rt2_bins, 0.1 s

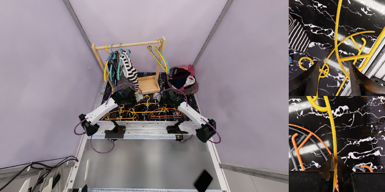R 214 -108 160, 26 67 -70, 96 -25 11, 5. L 186 125 200, 30 -40 -87, -90 -41 -13, 43. Camera -180 12 952, 52 1 -86, 1 -100 -1

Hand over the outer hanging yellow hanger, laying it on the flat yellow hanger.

0 128 128 128 128 128 128 255 129 126 123 128 129 128 123
